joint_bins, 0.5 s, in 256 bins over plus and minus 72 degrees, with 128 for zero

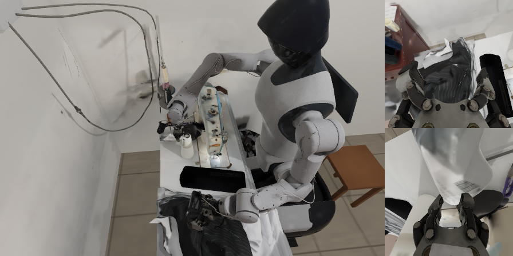R joints -172 75 130 -58 67 33 37, 494 -176 41, 1 3 -100, -25 -97 -3, 34. L joints 83 -84 -117 -117 61 -35 -70, 455 351 225, 78 -21 -59, -27 -96 -1, 121. Camera 476 669 1108, -5 -65 -75, -100 9 -1

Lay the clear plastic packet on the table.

125 139 114 139 149 120 124 0 128 128 128 128 128 128 128 255
